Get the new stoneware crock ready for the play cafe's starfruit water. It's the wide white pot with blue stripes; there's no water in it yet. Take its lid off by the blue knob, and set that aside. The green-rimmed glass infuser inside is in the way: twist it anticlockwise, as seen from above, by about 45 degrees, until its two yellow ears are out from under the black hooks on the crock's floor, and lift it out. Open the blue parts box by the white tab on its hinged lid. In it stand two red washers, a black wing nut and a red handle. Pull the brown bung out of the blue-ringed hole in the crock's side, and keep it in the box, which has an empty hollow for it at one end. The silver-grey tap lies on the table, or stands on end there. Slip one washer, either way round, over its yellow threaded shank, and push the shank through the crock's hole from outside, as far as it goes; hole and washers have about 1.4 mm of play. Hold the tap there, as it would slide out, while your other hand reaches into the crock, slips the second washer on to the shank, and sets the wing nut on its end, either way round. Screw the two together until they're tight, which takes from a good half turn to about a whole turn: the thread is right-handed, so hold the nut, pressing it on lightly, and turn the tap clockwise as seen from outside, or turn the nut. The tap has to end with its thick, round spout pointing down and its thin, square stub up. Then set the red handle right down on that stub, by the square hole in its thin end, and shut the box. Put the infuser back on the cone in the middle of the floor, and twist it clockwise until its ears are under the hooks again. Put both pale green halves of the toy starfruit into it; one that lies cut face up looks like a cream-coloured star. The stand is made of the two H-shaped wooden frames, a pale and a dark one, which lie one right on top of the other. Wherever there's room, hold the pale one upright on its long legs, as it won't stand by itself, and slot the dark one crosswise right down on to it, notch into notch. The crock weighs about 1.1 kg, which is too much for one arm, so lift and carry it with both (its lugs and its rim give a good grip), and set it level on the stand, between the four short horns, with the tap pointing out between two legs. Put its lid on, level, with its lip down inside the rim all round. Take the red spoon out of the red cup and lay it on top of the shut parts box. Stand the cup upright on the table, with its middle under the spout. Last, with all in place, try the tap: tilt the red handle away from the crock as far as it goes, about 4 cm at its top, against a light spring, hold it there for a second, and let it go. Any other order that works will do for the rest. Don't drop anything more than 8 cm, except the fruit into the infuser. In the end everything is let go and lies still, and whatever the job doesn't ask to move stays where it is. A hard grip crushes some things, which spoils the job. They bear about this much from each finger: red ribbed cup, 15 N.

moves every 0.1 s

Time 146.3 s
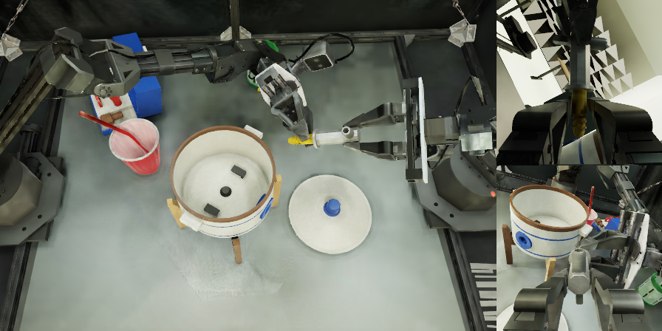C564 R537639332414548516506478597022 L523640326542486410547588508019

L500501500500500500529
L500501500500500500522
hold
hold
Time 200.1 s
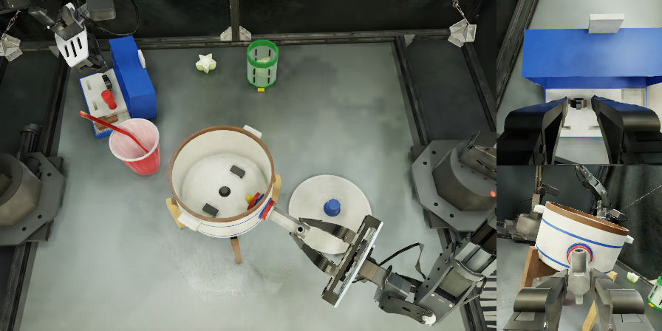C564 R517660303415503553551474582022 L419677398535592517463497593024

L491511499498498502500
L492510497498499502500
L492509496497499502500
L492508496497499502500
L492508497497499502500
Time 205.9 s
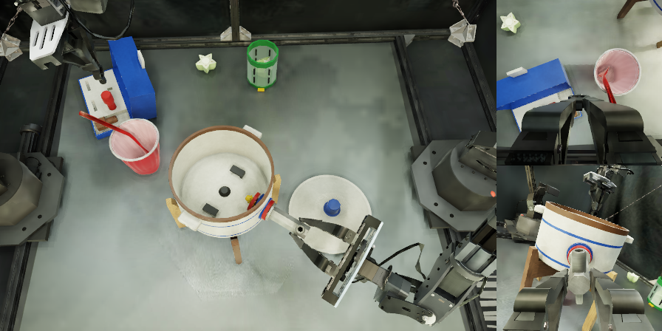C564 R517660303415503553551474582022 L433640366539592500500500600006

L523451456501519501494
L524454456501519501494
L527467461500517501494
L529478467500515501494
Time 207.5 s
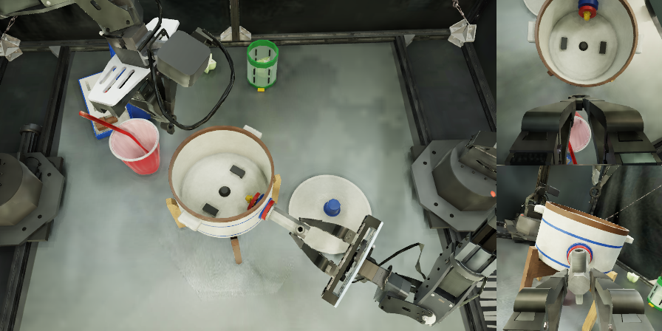C564 R517660303415503553551474582022 L470628330528594483547502588006

L526498478501504498494
L526499479501504497494
L530499478500504496494
L535500474500504496494
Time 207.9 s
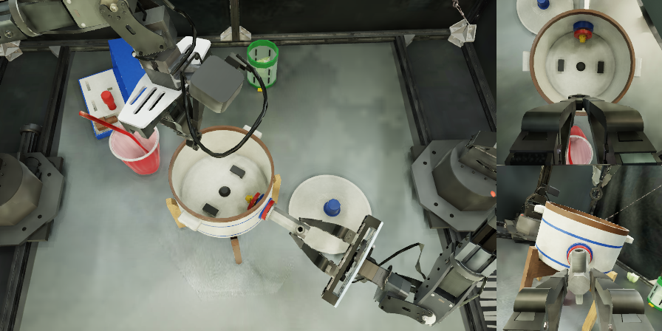C564 R517660303415503553551474582022 L480630324528594482551501586006

L525498478500503496494
L522505480500502497494
L524512481500502496494
L521511484500502496494
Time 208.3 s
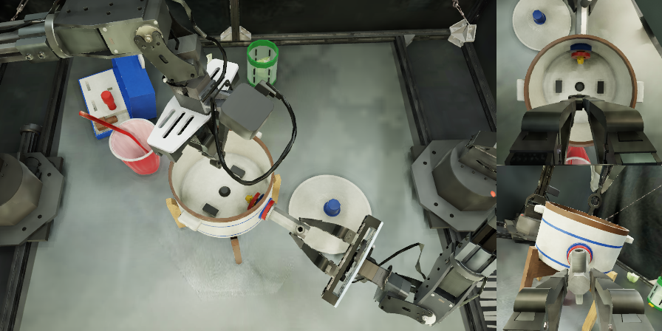C564 R517660303415503553551474582022 L488635318529594481553500585006

L515517486500502497494
L510524490500501497494
L506526492
L504525493
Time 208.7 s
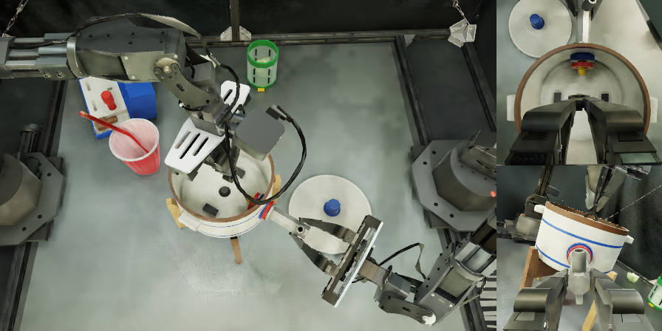C564 R517660303415503553551474582022 L491644317531593482552499585006

L503522493
L502519493
L502515494
L501508494
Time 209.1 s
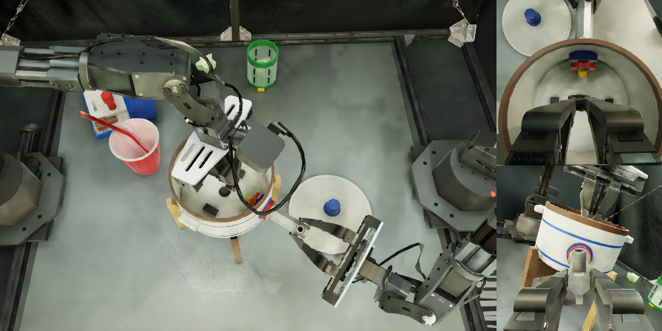C564 R517660303415503553551474582022 L492651316531593482552499585006

L502505494
L503505493
L503505492
L503505493
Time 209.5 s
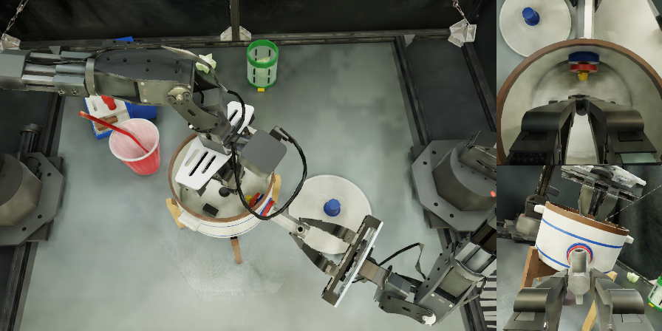C564 R517660303415503553551474582022 L493654316531593482552499585007

L502504493
L503503493
L503502493
L502500493
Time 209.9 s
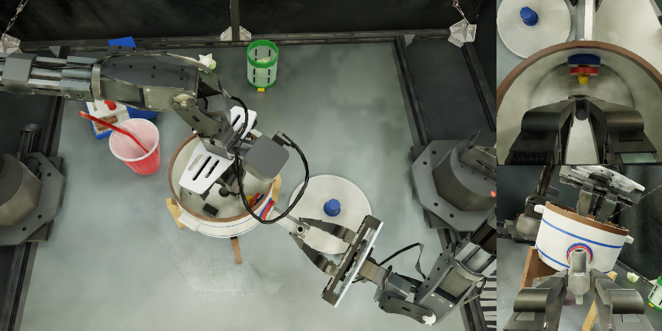C564 R517660303415503553551474582022 L494656315531593482552499585007

L501498494
L500498495
L501497495
L500497495
L500497495
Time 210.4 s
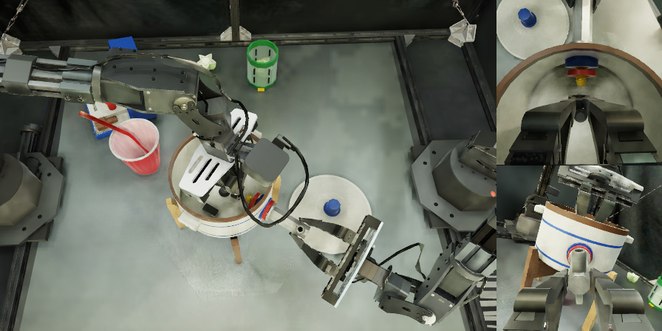C564 R517660303415503553551474582022 L494657314531593481553499585007

L500497497
L501497499
L501497500
L501497501
L500497500
L501497500
L501497501
L501497501
L501497500
L501497500
L500498500
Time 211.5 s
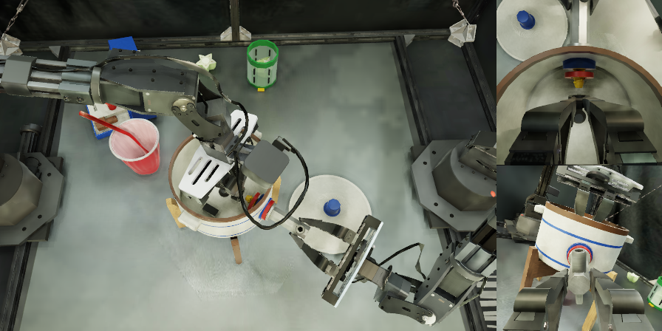C564 R517660303415503553551474582022 L494656314531593481554499584007

hold
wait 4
L502501499
L503501498
L504501497
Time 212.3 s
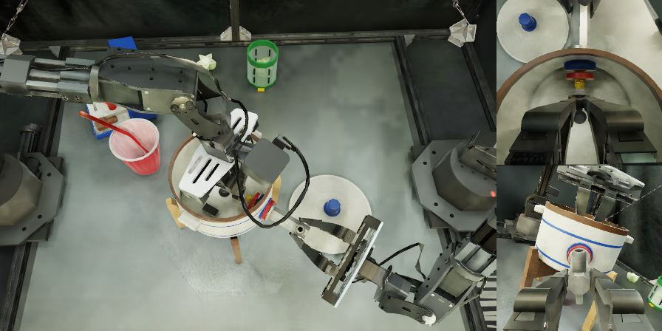C564 R517660303415503553551474582022 L495655314532593481554498584007

L505502496
L505505496
L504506496
L503507496
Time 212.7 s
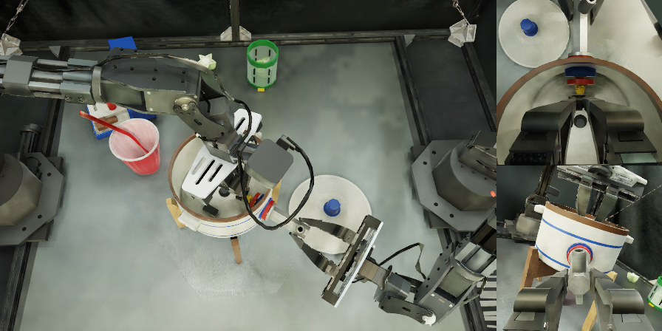C564 R517660303415503553551474582022 L496654313533592481554498584007

L504506496
L504505495
L505504495
L506503493
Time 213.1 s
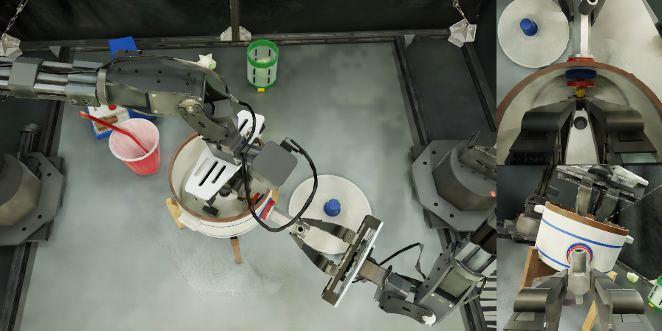C564 R517660303415503553551474582022 L497655312532593481554498584007

L507502493
L506501493
L506501493
L506500493
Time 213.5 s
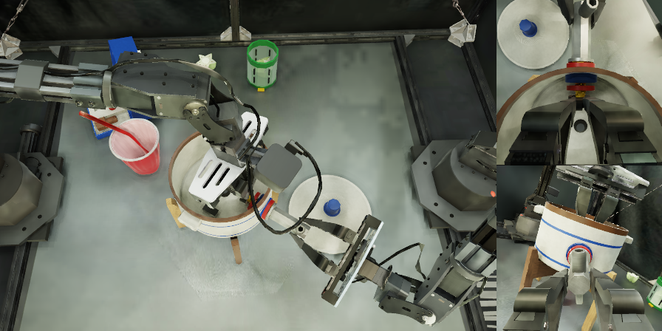C564 R517660303415503553551474582022 L498655312531593482554499584007

L507499492
L506501492
L506502492
L506502494
L507503494
L507503494
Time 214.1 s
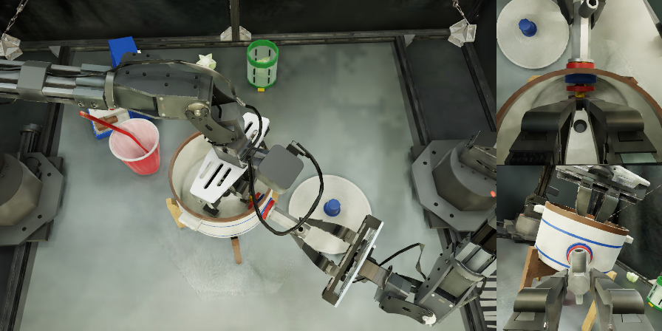C564 R517660303416503553551474582022 L498656312530594482554499584007

L507502494
L505502495
L504502497
L503502498
L503501498
L502501498
L502500498
L502501498
L502500498
L502500498
L502500498
L502500498
L502501498
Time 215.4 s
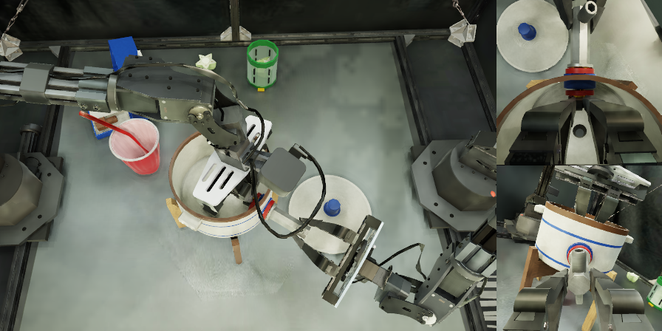C564 R517660303415503553551474582022 L499656311531593482554499584007

L502501498
R500499500497499502490 L502501498
R500499500495499504490 L502500498
R499499500491499507490 L502500498
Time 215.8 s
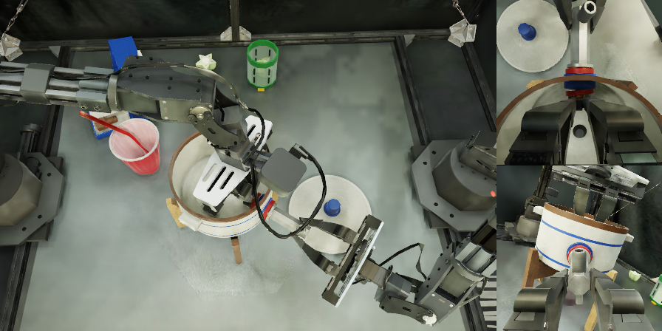C564 R517660303415503553551479583022 L499656311531593482554499584007

R499499500487500509490 L502501498
R499499500484499511490 L502501498
R499499499483499512490 L501501498
R499499499482499512490 L501501498
